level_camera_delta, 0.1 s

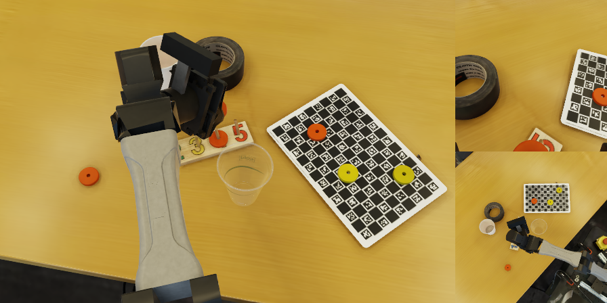R -34 636 450, 54 53 65, 79 -5 -61, 33. Camera 755, -1 86 51, 100 1 0

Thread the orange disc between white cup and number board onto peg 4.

R496523508499502498467
